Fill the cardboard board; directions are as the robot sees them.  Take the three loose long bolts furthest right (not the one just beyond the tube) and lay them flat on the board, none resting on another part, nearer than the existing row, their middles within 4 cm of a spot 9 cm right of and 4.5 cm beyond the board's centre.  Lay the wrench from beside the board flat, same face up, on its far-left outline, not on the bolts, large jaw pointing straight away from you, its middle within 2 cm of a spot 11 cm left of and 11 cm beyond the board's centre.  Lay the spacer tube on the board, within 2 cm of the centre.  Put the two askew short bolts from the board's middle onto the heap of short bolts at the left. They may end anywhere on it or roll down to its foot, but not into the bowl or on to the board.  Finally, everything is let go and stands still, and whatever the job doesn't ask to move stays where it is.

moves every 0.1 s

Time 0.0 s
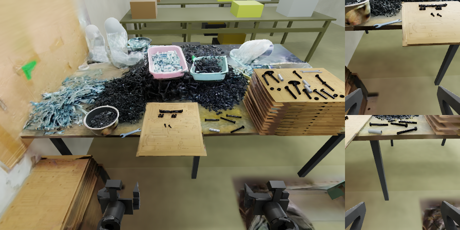C542 R578658323504535593600499497090e568648164 L454656325503534594600502496089e454647166 E500542

R500500500500499498460 L500500500500500501460 B500500502 E498500
R499504499498499497460 L498500500499500503460
R499504500497497493460 L498500500498502507464
R498503501496495490473 L498500501497503510484
R498501503495493486489 L497497502496504512500
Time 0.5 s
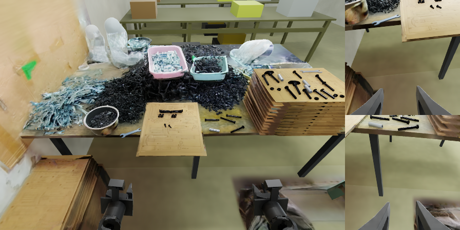C542 R579659323504539592599487501029e574648165 L454658325502539592599511493039e450647167 E500542

R500499504495493484500 L496496503496504514500
R499499505495492484500 L496495504496505515500
R499499506495491484500 L495496504495505514500
R499499507494491484500 L494495504495505514500
R499498508494491484500 L495494505495506514500
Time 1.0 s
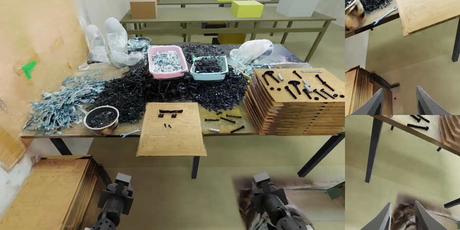C542 R578657326504546588591461516028e592647172 L452657326499547588593532483039e436647173 E500542

R499497509495491485500 L496494505494507513500
R499497509494490485500 L494494505494506513500
R500498509494490484500 L493493506495506513500
R500497510494490484500 L495494506494507513500
R501496510494490485500e537489531 L495494505493507513500
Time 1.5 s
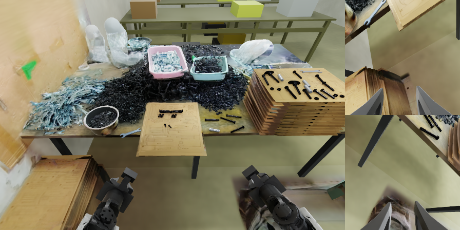C542 R577655331503555584573442535028e613643185 L451656327498558581582548468039e420646182 E500542

R501496510494490485500e535488532 L493492506494506513500e476497523
R502497510494490485500 L493492507493507512500e512510516
R499498510493489486500 L496494506492506510500
R505495512494490485500 L498496505491505509500e538519516
R506494513494490485500e529481537 L497495506490505509500e524514522
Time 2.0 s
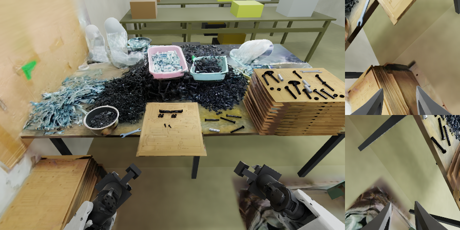C542 R575652335502563578549432554028e632635202 L450654328495569572567556451039e422648191 E500542

R504495512493489486500e523482535 L496494507489505509500
R502496511493489487500 L495492508489505508500
R499499509491488488500 L493493508489504507500e497504534
R506493514493489487500 L493494507488503506500e498503534
R507491516493489487500e511484533 L494495507487501504500
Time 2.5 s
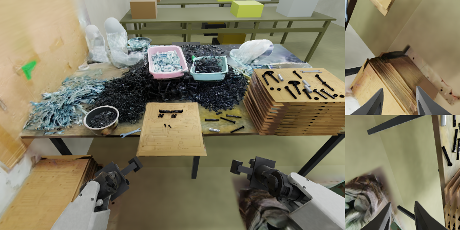C542 R575651339502573568522433571028e643625219 L448652330492583555557549435039e423650205 E500542

R504491515491487487500e505489531 L495495508487500503500
R501495512490488490500 L492494509487498503500e501500539
R498498509489488491500 L491494509487497503500e494487531
R502495512489489492500 L494496509491499501500
R505493510493494495500e490479508 L497496503493500501500
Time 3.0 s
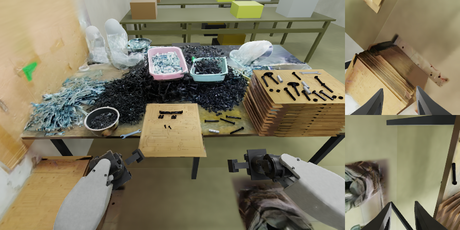C542 R575649348502584555494445584028e645616237 L447650335488592538558537427039e422646222 E500542

R503491505e487484495 L494492499494498502500
R498495502494496498500 L495493500494499501500
R491507491490495499500 L498493500492498501500
R496497501489495498500 L497495502493500500500
R501490507493498499500 L499494501493499501500
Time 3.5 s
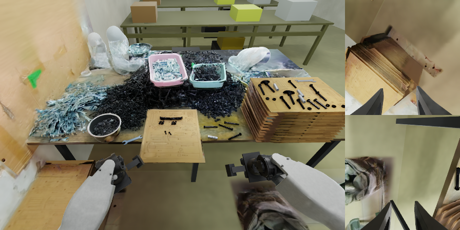C543 R573663346502589546487455588028e638622235 L443665333486595528559530425039e420648220 E500542

R501490506497499500500 L499492500493498502500
R498494503493497500500 L498492501494499501500
R497501495491497499500 L499492501492498501500
R497499498494499500500 L498492501494498501500
R498494502491500501500 L498492502494499500500
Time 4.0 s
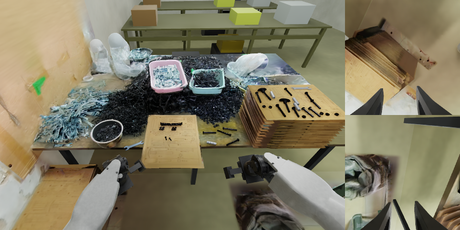C542 R574675347503592538484463592028e634625238 L442677333485597518560524423039e421649222 E500542

R499495500491500501500 L500493500492498501500e506468506
R497493504488500501500 L497494502492499500500
R497495500491500500500 L498491501491498502500
R495496499487500501500 L496492502492499501500
R497496499492500501500 L497492501493499501500
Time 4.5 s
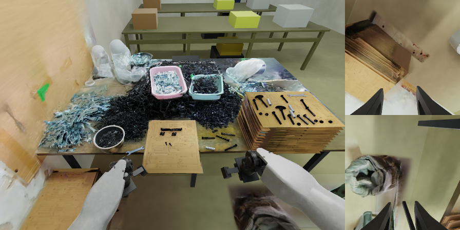C543 R576687350502597522484478596028e631627244 L444690334484598506560515422039e425649227 E500542

R496496499495500501500 L497491500493498502500
R498495500491500501500 L498492501493499501500
R498496498491500500500 L501492500492498501500
R497496500490501501500 L499492501492498500500
R496494500494500501500 L499491501493498502500
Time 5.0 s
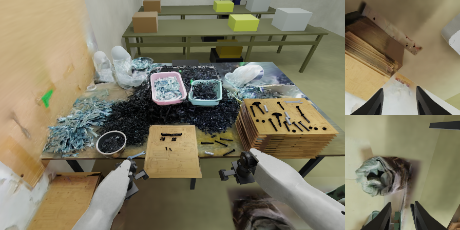C542 R577696353502599511485489598028e625628251 L445699337483598495562507422039e428646235 E500542

R495494500491500501500 L497491501491498502500
R497495498491500501500 L500491501492498501500
R497496497492500501500 L500492501494498501500
R497495498496500501500 L501492501497499501500
R497497497 L501494500
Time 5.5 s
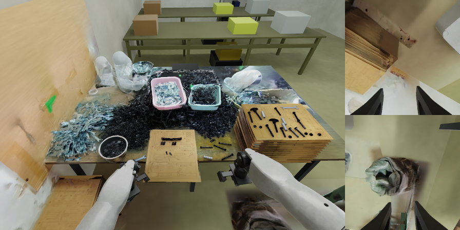C542 R579707353502600502485499599028e621631255 L446710335481597486564501423039e433648238 E500542

R496500496 L499497499
R496502495 L499498499
R497502495 L499499500
R498501496
R499500498
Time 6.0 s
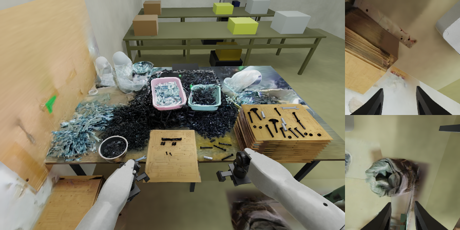C542 R578707353501600501484499599028e621631256 L446709335481597486565501424039e434647238 E500542

hold
B505500500
B510500500
B515500500
B518500500
B519499500
B520499500
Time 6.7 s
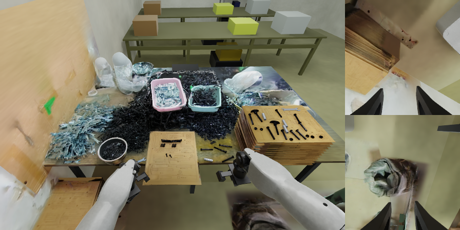C541 R576705356501600501485499599028e619629257 L444707339481597486564501423039e431646242 E500542

B520499500
B520499500
B520499501
B519499501
B519498500
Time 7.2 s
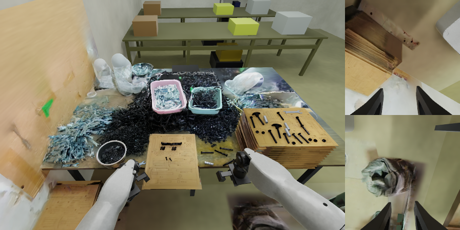C542 R576708352501600501485499599028e619632254 L444710335481597486564501423039e431648238 E500542

B519498500
B519498500
B520498500
B520498500
B520498500
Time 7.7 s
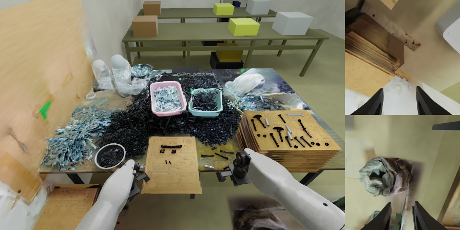C542 R577705350501600501485499599028e619629252 L445708334481597486564501423039e431646236 E500542

B520498500
B520499500
B519499500
B519499500
B519498500
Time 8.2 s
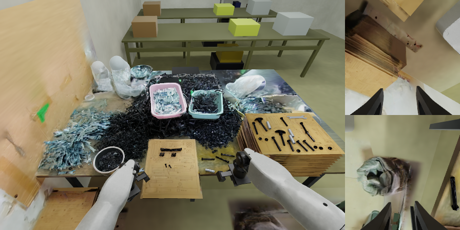C542 R579708354501600501483499599028e624631257 L448710335482597486565501424039e436648237 E500542

B520498500
B520498500
B520498500
B520498500
B519498500
